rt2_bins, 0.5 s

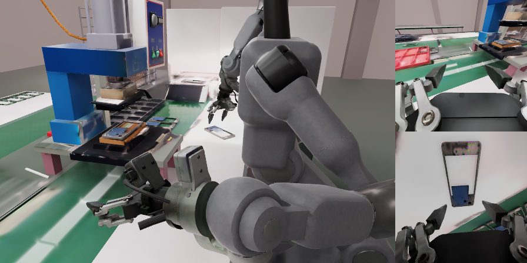R 232 -423 52, 26 -14 -96, 61 79 4, 87. L 300 464 203, 90 -35 -27, -37 -93 -2, 88. Camera 34 862 511, 21 -91 -37, -97 -23 1

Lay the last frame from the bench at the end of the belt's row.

0 121 132 125 129 138 117 1 128 128 128 128 128 128 0
